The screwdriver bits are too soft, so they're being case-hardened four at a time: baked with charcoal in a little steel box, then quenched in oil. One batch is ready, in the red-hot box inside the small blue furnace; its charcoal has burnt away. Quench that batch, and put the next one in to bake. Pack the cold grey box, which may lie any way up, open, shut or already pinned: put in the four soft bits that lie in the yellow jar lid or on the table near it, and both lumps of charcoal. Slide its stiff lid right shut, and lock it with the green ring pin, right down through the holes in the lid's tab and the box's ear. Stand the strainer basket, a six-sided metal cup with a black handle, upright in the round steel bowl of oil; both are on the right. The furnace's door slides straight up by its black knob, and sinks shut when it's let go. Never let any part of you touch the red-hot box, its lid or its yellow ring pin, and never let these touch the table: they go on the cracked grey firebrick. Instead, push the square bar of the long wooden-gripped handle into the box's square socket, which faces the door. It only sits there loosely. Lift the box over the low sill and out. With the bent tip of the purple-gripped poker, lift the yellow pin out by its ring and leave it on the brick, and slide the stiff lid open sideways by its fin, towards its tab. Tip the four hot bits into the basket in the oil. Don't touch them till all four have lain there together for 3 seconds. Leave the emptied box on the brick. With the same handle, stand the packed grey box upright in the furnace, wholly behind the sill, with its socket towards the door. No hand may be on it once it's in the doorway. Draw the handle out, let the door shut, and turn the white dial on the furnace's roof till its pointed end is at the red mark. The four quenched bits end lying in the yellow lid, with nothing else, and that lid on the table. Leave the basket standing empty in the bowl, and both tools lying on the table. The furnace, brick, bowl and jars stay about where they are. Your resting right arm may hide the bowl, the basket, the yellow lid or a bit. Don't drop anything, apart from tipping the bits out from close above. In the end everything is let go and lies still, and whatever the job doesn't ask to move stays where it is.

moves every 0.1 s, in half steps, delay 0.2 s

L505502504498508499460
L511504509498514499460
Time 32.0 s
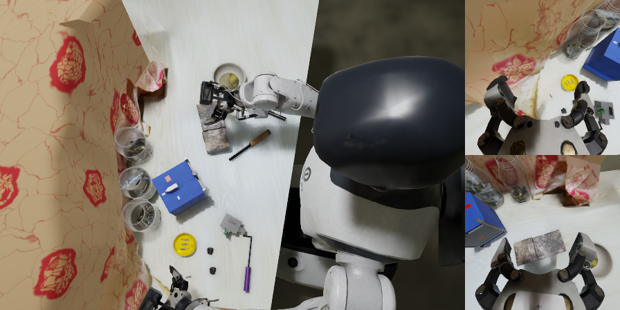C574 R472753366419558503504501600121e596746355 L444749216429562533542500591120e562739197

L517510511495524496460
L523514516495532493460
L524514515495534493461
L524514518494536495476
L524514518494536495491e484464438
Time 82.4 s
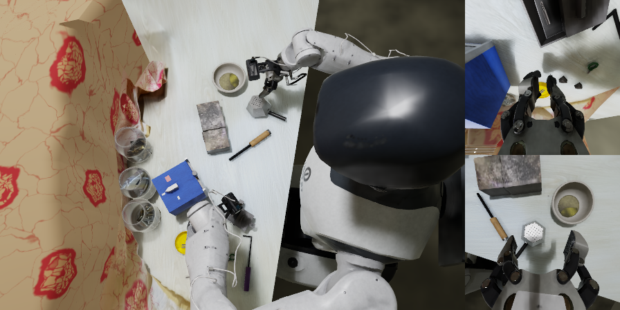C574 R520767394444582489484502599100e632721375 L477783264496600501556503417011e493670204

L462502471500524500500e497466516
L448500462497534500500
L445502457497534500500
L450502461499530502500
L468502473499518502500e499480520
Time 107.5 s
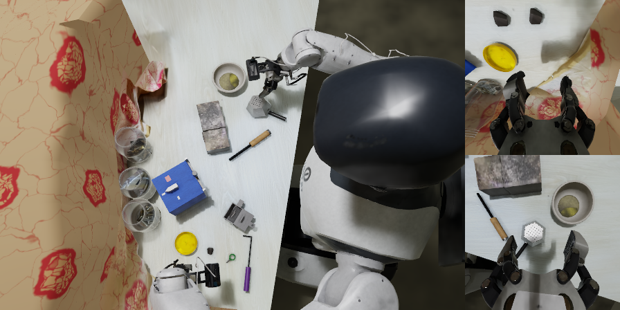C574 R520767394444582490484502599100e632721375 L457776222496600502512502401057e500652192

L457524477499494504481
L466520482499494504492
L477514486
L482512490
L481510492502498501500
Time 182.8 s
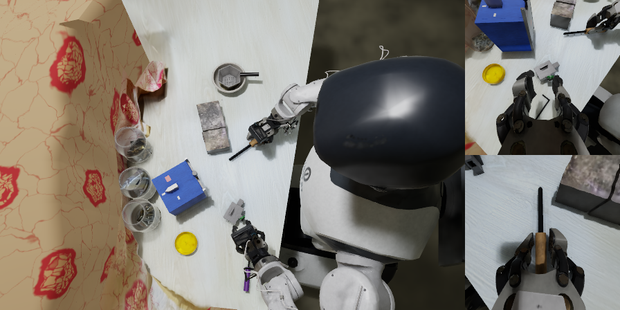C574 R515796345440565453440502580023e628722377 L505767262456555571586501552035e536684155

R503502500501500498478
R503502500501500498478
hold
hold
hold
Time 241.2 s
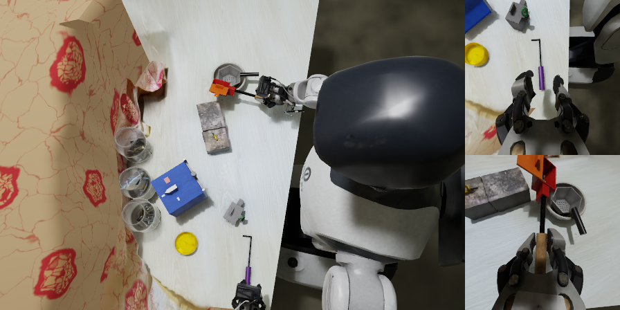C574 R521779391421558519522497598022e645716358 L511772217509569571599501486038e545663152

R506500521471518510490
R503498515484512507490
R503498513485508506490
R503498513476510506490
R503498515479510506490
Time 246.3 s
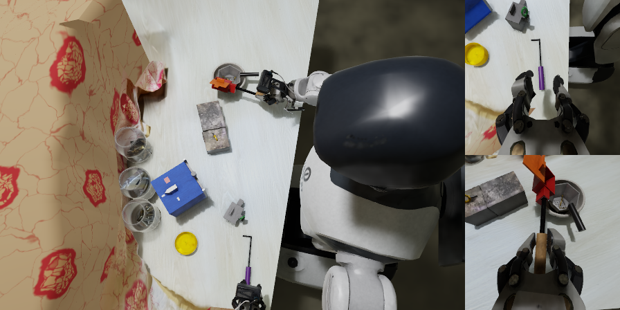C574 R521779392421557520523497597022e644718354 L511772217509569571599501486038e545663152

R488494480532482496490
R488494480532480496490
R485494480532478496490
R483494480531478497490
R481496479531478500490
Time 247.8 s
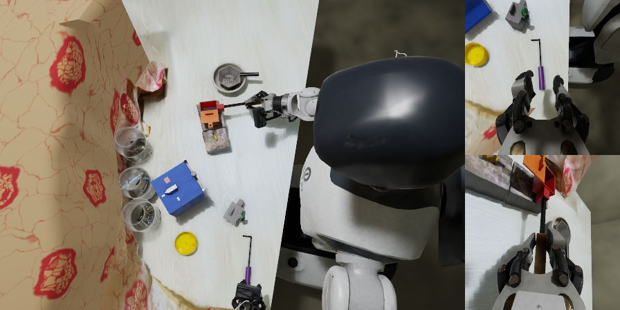C574 R509775380413546518480434572022e639716370 L511772217509569571599501486038e545663152

R493496496506496502490
R494496498
R496496499
R497496500
hold
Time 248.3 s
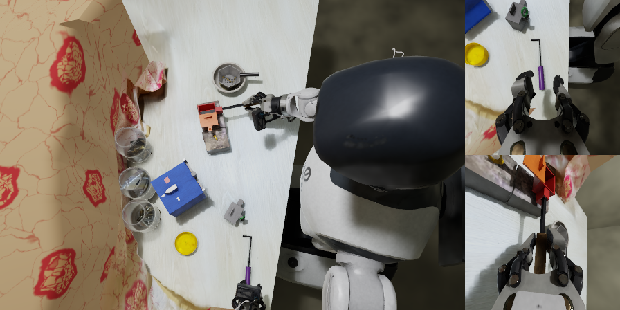C574 R507775379413545517478431569022e638717372 L511772217509569571599501486038e545663152

R499496502
hold
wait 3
R500500500500496500490
R500502500499494502490
R503506503498494499490
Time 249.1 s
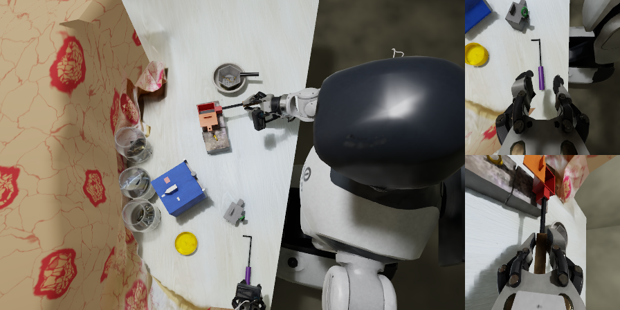C574 R507774379412544516478431568022e638716372 L511772217509569571599501486038e545663152

R502506504498494499490
R499506504496490499490
R500510503494488501490
R501514506497492500490
R503518503498494499490
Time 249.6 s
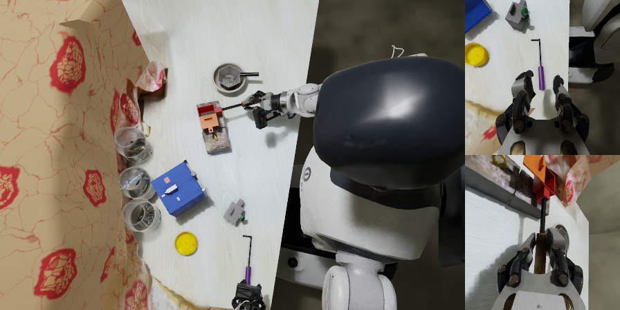C574 R506775380411544508473432569022e637715375 L511772217509569571599501486038e545663152

R502516501
R500512500
R500506497501502498490
R499500494504504498490
R499498492504506498490
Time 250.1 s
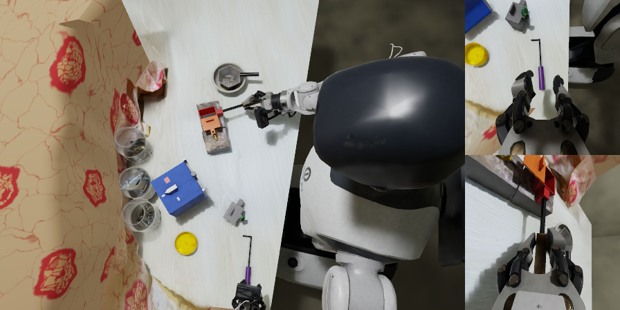C574 R507779380411545507471433568022e637715375 L511772217509569571599501486038e545663152

R499498492504504498490
R499498492503504500490
R499500494503504500490
R499500494
hold
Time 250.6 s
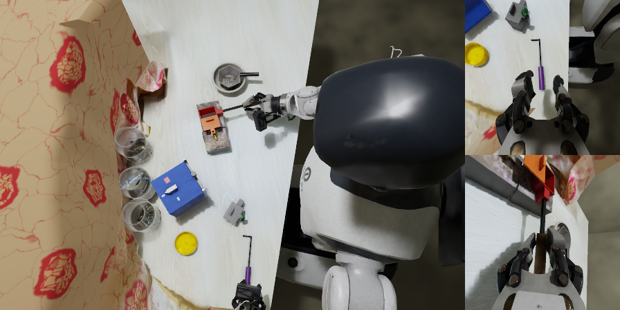C574 R507778379412546514474430567022e637716374 L511772217509569571599501486038e545663152

hold
hold
R512502502500500497490
R523504506500502497490
R534504510
R536504509500502497490
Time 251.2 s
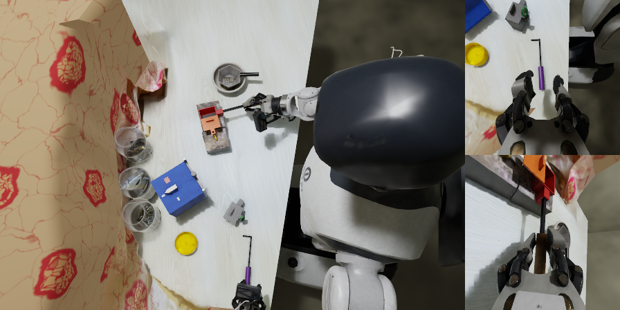C574 R508778379412546514474430567022e638716373 L511772217509569571599501486038e545663152

R547502503500498497490
R556502495500494497490
R541508466501486496490
R517512439500478497490
R504510423498476499490
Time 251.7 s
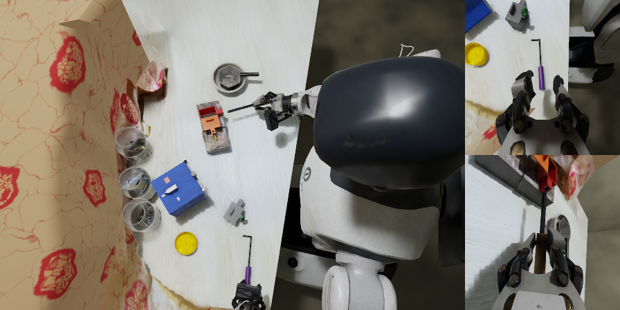C574 R519779378413547511470430565022e643708373 L511772217509569571599501486038e545663152

R504508454500486497490
R502506454500486500490
R502508439500478500490
R505510426500476497490
R503506456501486498490
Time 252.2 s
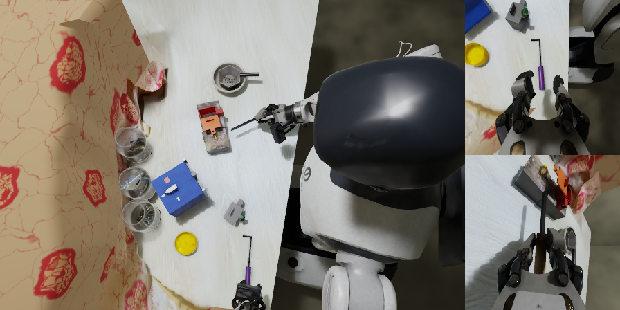C574 R519780362412548495459430559022e642707375 L511772217509569571599501486038e545663152

R500504453500484500490
R500508438500478500490
R502510426498476499490
R502506454500486500490
R500504456500486500490
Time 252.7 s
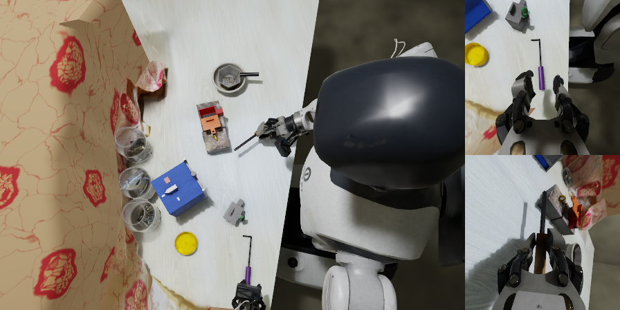C574 R520782348414548482450430551022e640708377 L511772217509569571599501486038e545663152

R502508439501480498490
R503508427500476500490
R502506454500484500490
R500506459500486500490
R501506449501482498490
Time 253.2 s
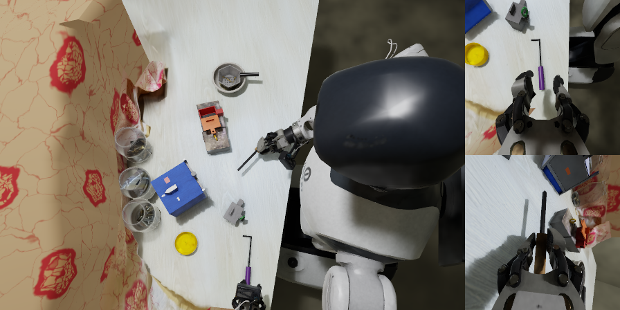C574 R520784332419549468442430541022e636712379 L511772217509569571599501486038e545663152

R502506447498482499490
R499504460500486500490
R502506473500492500490
R501504477500494500490
R501504477500492500490
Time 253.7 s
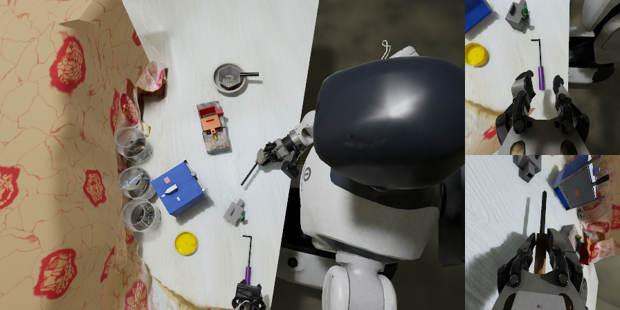C574 R520785321424549458437430534022e633716379 L511772217509569571599501486038e545663152

R500502482500494500490
R502502486500494500490
R502504486
R502504486501496498490
R502504486500494497490
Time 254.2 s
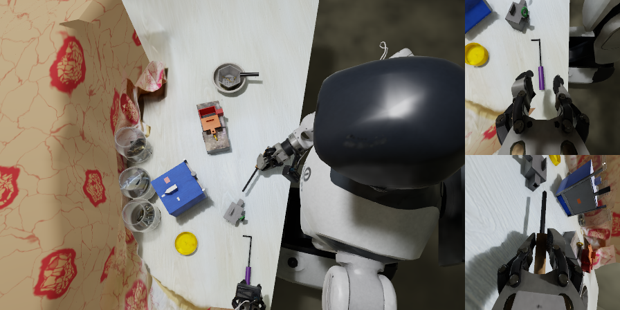C574 R520785316426549454435430530022e632717378 L511772217509569571599501486038e545663152

R499500489
R499500494
hold
hold
hold
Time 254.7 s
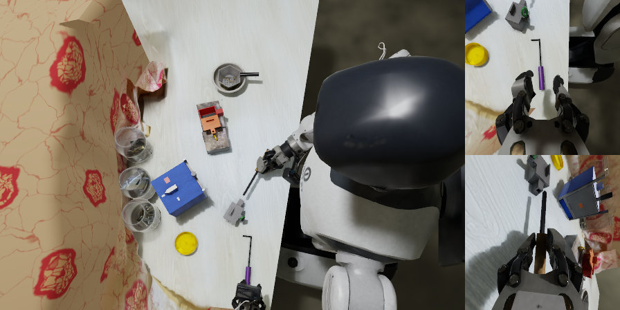C574 R520785314427549452434431529022e631719378 L511772217509569571599501486038e545663152

R498510499
R498516496
R498516496499498502490
R500510497
R498510499
R498510496
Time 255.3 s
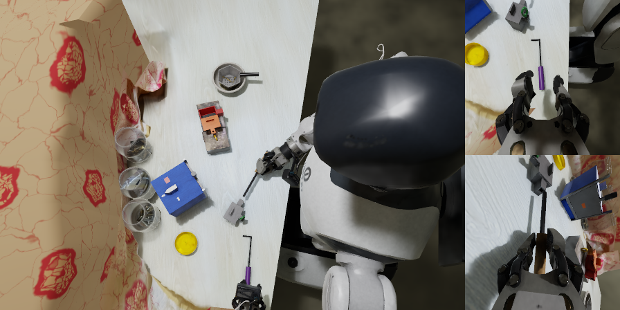C574 R520788313428549451434431528022e631720377 L511772217509569571599501486038e545663152

R497512497
R498512496500498500490
R497508497
hold
hold
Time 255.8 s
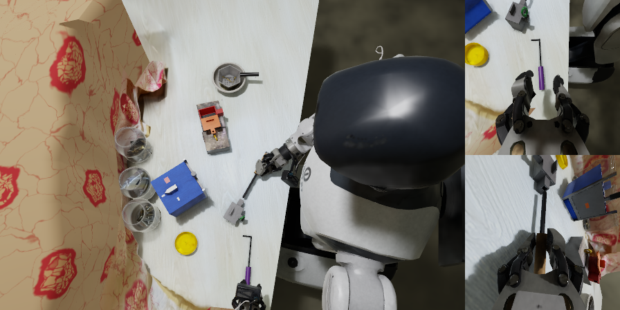C574 R520791313428549451434431528022e630722376 L511772217509569571599501486038e545663152

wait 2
R501500496
R499500492
R497500495
hold
R495500496
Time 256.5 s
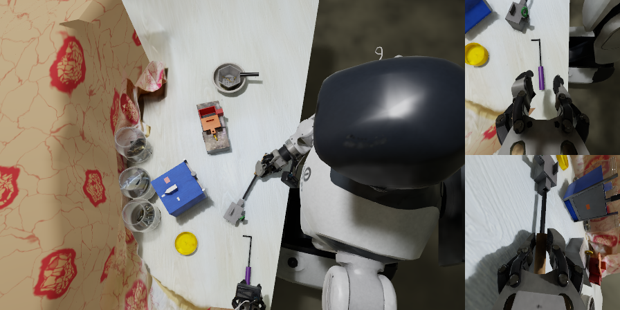C574 R519791311428549450434431528022e629723376 L511772217509569571599501486038e545663152

R495500491
R495500491
R494500492
R492500491
R492500491
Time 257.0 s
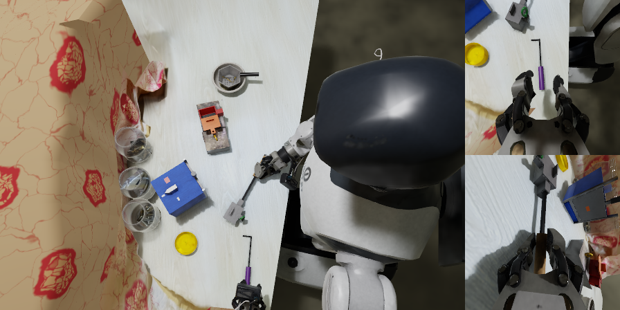C574 R518791310428549451433431528022e629724374 L511772217509569571599501486038e545663152

R495500496
hold
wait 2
R496500492
R492500485
R493500486
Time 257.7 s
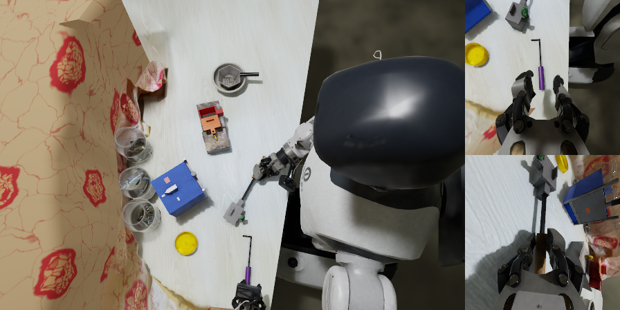C574 R517791308428549451434431528022e628725373 L511772217509569571599501486038e545663152

R493500489
R495500488
R493498486
R495500491
R498500496
